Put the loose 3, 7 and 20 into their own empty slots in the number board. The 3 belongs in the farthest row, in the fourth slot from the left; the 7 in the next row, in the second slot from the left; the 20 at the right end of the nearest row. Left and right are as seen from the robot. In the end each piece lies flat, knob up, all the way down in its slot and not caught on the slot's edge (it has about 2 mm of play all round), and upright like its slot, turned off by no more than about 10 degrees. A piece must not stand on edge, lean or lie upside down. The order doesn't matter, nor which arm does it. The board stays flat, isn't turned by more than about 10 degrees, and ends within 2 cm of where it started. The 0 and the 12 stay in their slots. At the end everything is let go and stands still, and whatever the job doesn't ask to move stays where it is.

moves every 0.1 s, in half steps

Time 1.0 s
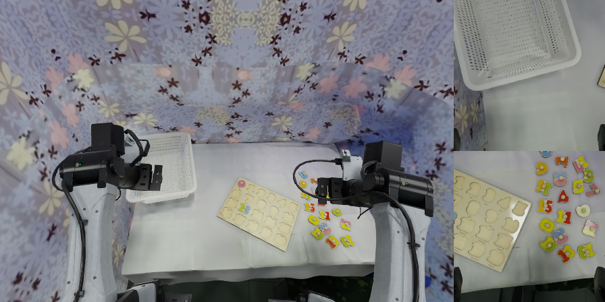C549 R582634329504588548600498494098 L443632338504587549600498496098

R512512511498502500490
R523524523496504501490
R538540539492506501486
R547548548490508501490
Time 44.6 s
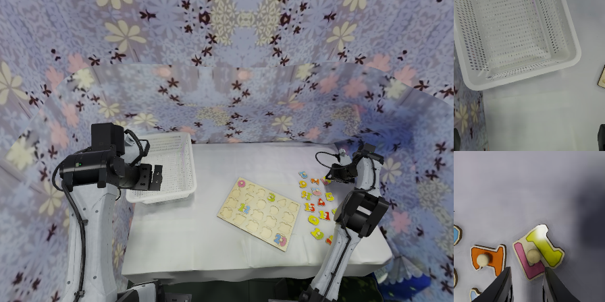C549 R627702388481591535596525489025 L443632338504587549600498496098

R547470415483494480500
R546476409479494479500
R535472433485494480500
R533470435485492478500
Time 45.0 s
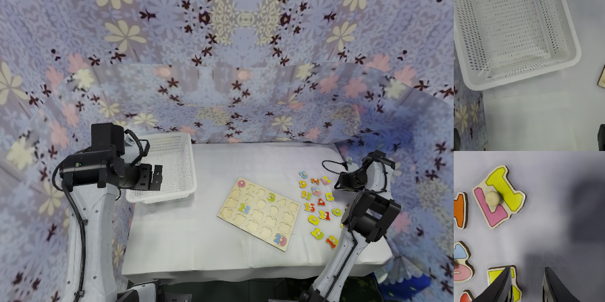C549 R633703375485595525598519489025 L443632338504587549600498496098

R534468427485490478500
R539470418483492478500
R538470428485494480500
R534474437483494478500
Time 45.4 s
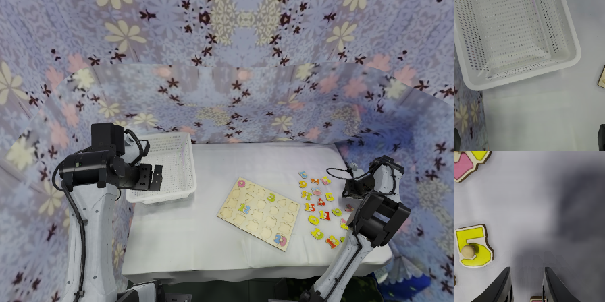C549 R638703365490598517599512491025 L443632338504587549600498496098

R525480446483492480500
R519484451483492480500
R520482455485494482500
R519478459487496482500
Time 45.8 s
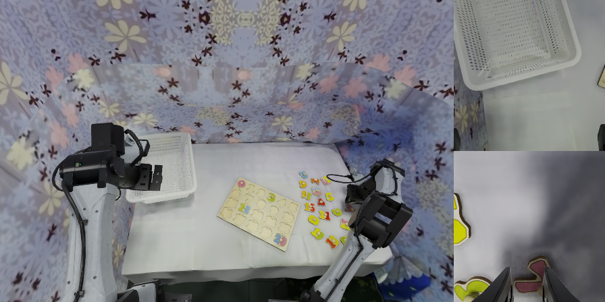C549 R640706359494599509600507494025 L443632338504587549600498496098

R516472468492496485500
R513474476494496485500
R512478482494498487500
R510484484494498487500
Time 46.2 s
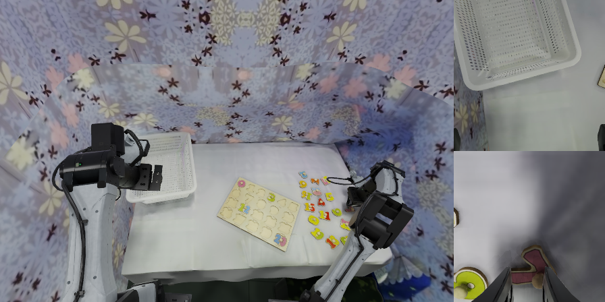C549 R641706357496600505600505495025 L443632338504587549600498496098

R510488486496498486500
R507490489496498488500
R507484491496500488500
R507478493499500490500
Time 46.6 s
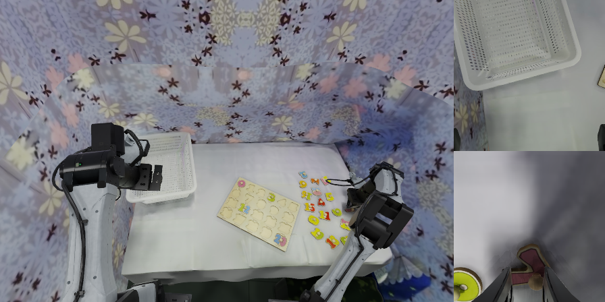C549 R641708356497600503600503496025 L443632338504587549600498496098

R505478495499500490500
R503478495499500490500
R505478495501500490500
R505478495501500492500
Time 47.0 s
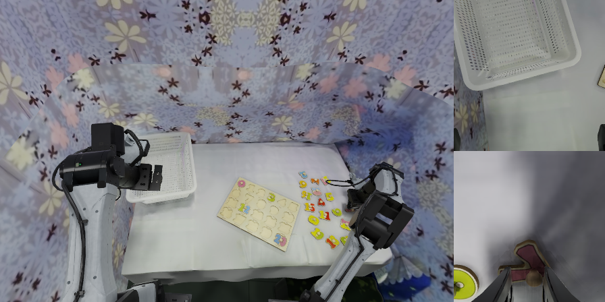C549 R642707355499600502600501496025 L443632338504587549600498496098

R504478499501500494500
R502486502
hold
hold
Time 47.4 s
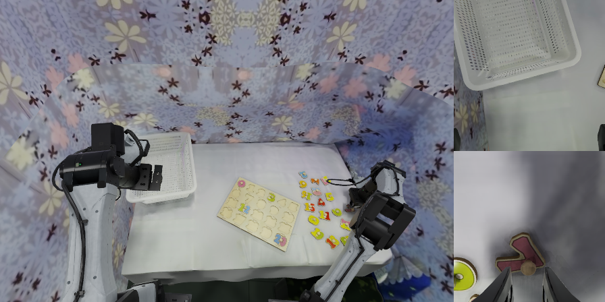C549 R643705354502600502600499496025 L443632338504587549600498496098

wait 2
R502502498
R505504493498502500500
R503508494
R503514494496502503500
R501520492
R499524492495502505500
R499528492495502505500
R499532492495502505500
R499532492495502505500
R497532492495502507500
R497532492493500507500
R497532492495500505500
R499530494495502505500
R497532492495502507500
R497530492495500505500
R499524494495500505500
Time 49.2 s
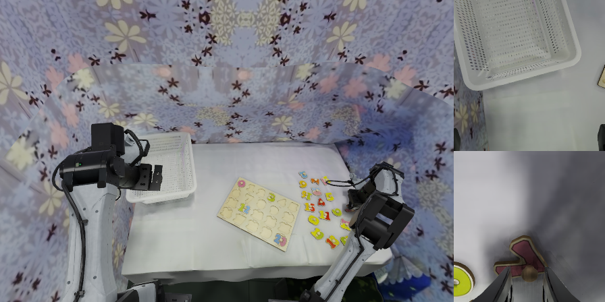C549 R642708354500600500600500496025 L443632338504587549600498496098

R499512496
R502504500
R504494501
R504492501
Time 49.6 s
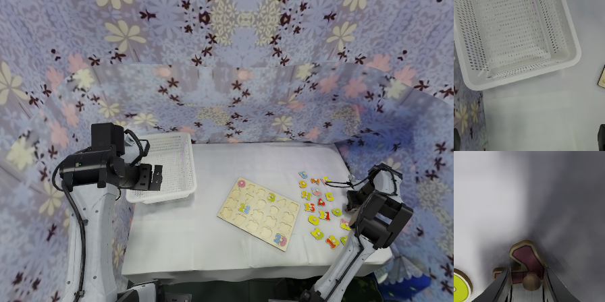C549 R642709353499600499600501496025 L443632338504587549600498496098

R504492501
R504494501
R502496502
hold
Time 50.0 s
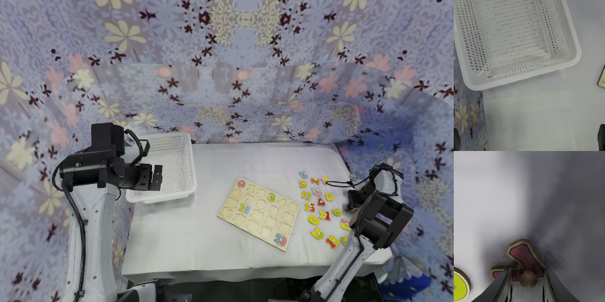C549 R643709354500600500600500496025 L443632338504587549600498496098

hold
hold
R500500500500500500475
R500500500500500500475
R500500500500500500492
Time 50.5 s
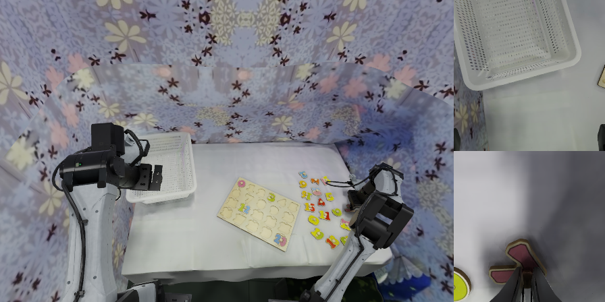C549 R643709354500600500600500496009 L443632338504587549600498496098

R500500500500500500492
R500500500500500500492
R505460505509500493492
R510420513516500488492
R478420513514496488492
R447426513513492490492
R421452513507488495492
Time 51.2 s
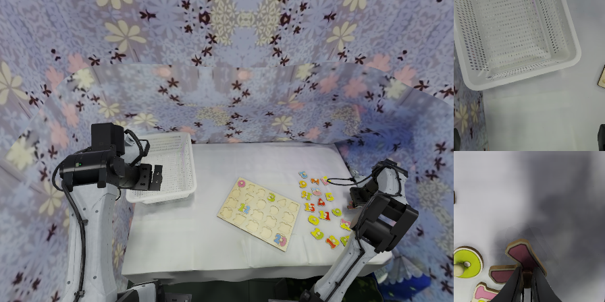C549 R640701354503600504600497497009 L443632338504587549600498496098

R402474518502484498492
R396484519502484500492
R423482513504490497492
R427478512506492497492
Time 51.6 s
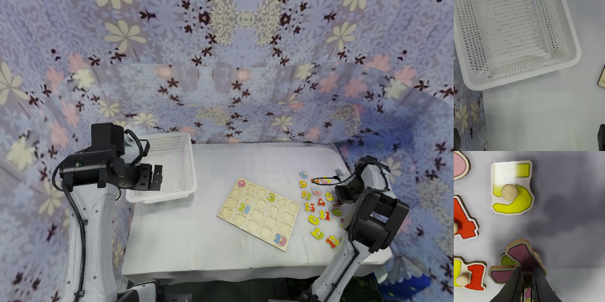C549 R626701356502600503600498505009 L443632338504587549600498496098

R423476513506492497492
R407478513504488497492
R421480515506490497492
R423480513506490497492
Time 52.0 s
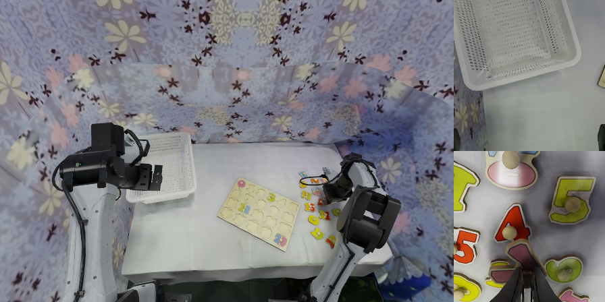C549 R614700357501600503599498512009 L443632338504587549600498496098

R420482509504490497492
R408482509504488499492
R423482511506490497492
R424482509506492499492
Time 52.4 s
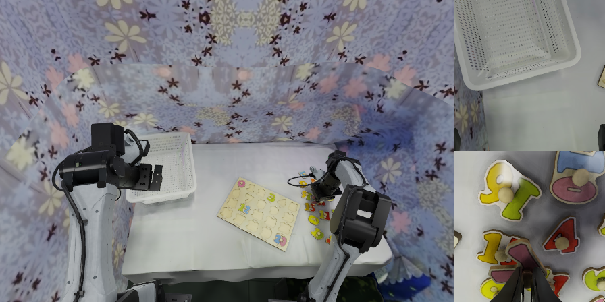C549 R602700359501600502598499518009 L443632338504587549600498496098

R420482509506492499492
R406484509504490499492
R422484509506490499492
R422484507506492499492
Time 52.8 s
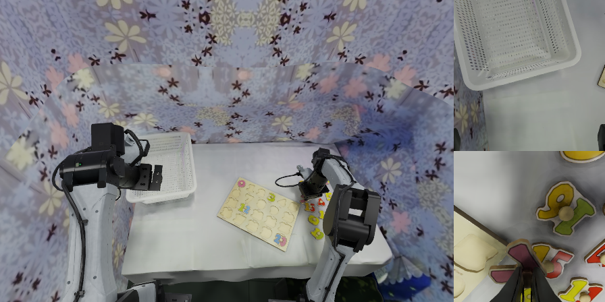C549 R590700360501600501597499524009 L443632338504587549600498496098

R420484505504492499492
R406484507504488499492
R422484505504490499492
R424484503504492499492
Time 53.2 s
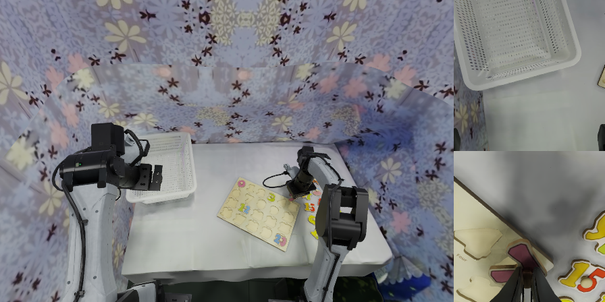C549 R578700362500600501595499530009 L443632338504587549600498496098

R421484501504492499492
R408484503504490499492
R423484501504492499492
R426484504504492499492
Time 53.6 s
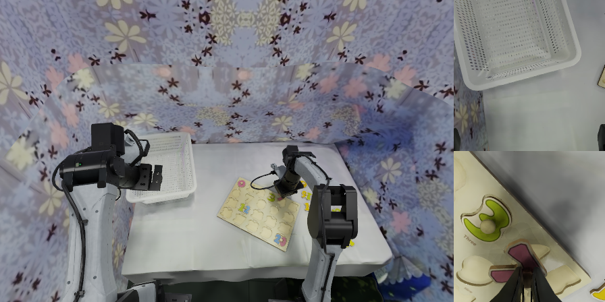C549 R566700363500600502593499536009 L443632338504587549600498496098

R422484507502492500492
R409484511502488500492
R423490511502490500492
R424504507500492500492
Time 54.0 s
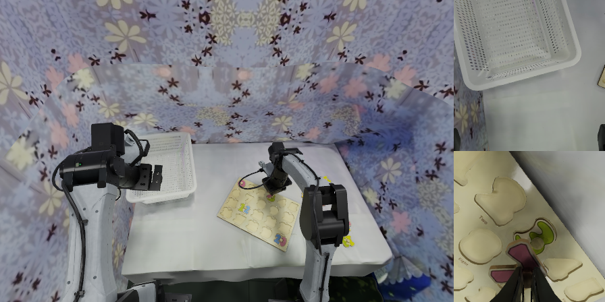C549 R554697364500600503591499542009 L443632338504587549600498496098

R422510505498492500492
R412508506498490500492
R424506505498490500492
R436510503500492500492
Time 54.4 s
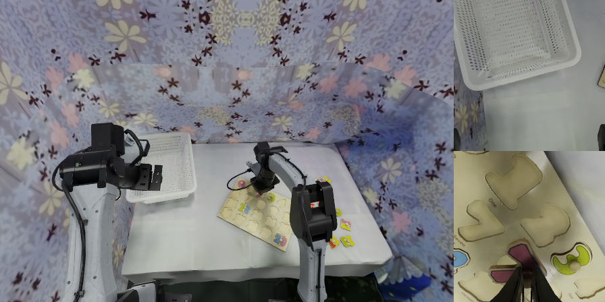C549 R543698366500600502588499547009 L443632338504587549600498496098

R446514503500492500492
R450518501498492500492
R454516500498492500492
R460514500498492500492
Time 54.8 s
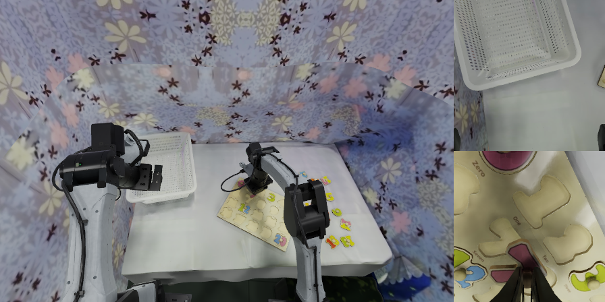C549 R537700366500600501586499550009 L443632338504587549600498496098

R470508500
R475512497
R479516497500496502492
R481520495
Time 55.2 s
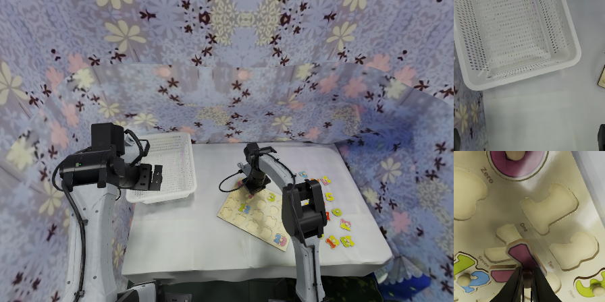C549 R536701367500600501586499551009 L443632338504587549600498496098

R483526492498494500492
R484528490496494501492
R484528486496494499492
R484524486496494499492
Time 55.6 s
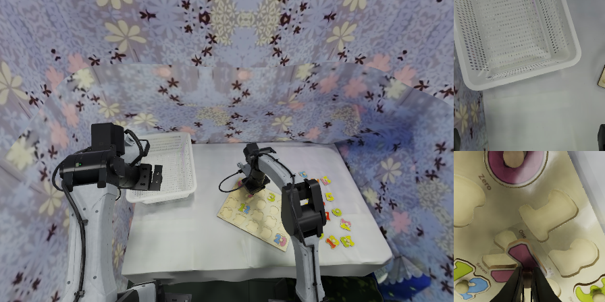C549 R535702368500600502586499551009 L443632338504587549600498496098

R486520486496494499492
R486520486496494501492
R486520486496494501492
R486520486496494501492
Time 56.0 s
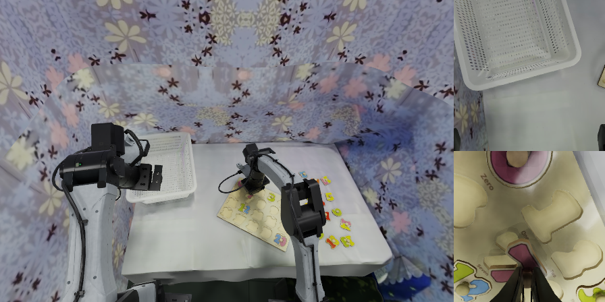C549 R535703367500600501585499552009 L443632338504587549600498496098

R488514488
R493510493
R498504498
hold
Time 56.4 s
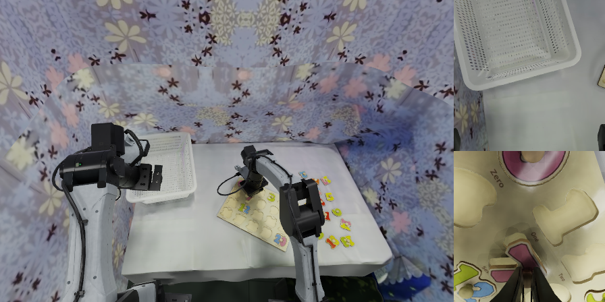C549 R534705366500600500584500554009 L443632338504587549600498496098

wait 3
R496502501500498500492
R496504499500494500492
R496506499498494498492
R497508496
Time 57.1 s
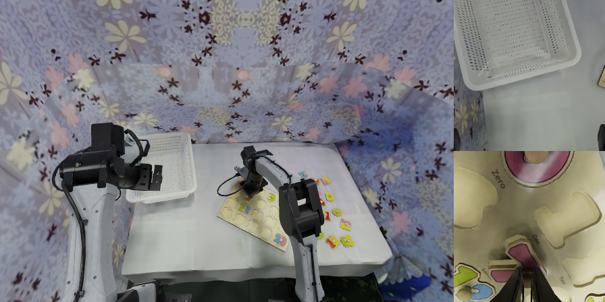C549 R534706366500600500583500555009 L443632338504587549600498496098

R497510496
R498508498498498498492
R499510496
R499512496496498499492
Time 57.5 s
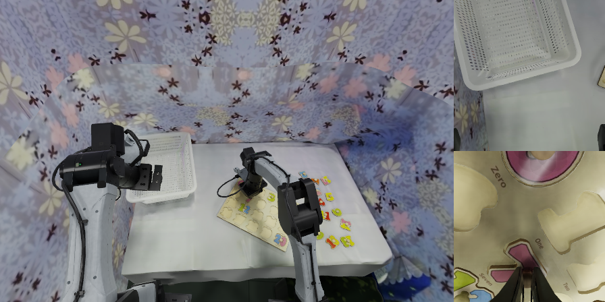C549 R534708365501600498583500556009 L443632338504587549600498496098

R500506498
hold
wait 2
R498502500498500500517
R498502500500500500517
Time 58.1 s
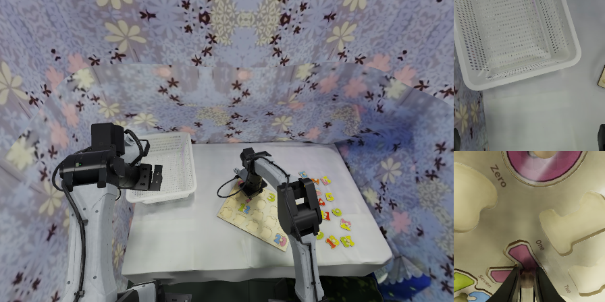C549 R534708365501600498582501557019 L443632338504587549600498496098

R498500502500500500512
R498496500
R496494503
R497494505
R496454513513500504500
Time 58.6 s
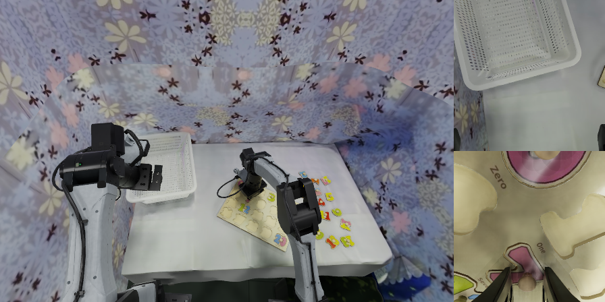C549 R534709365501600497582501557025 L443632338504587549600498496098

R493416519523500507500
R494382515530500510500
R497352508536500511500
R506340483536500511500
